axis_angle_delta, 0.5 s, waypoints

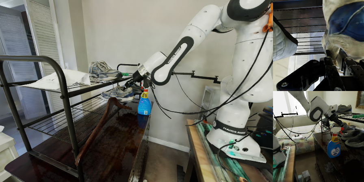R 634 0 237, 74 2 -68, 0 100 2, 16. Camera 324 576 405, 34 -90 -28, -93 -36 4

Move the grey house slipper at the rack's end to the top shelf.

position: 0.0 0.5 -0.2; rotation: 0.26 -0.89 0.37 0.6; gripper: 3.4
